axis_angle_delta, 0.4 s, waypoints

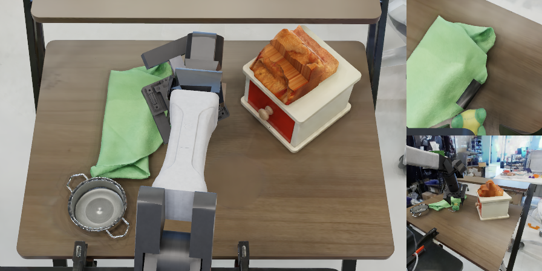R 588 -14 32, 44 25 -86, 49 -87 0, 71. Camera -16 -63 1056, 50 2 -87, 4 -100 0

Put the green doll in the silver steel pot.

position: -0.5 0.1 -1.0; rotation: -0.02 0.96 -0.28 1.4; gripper: 7.0
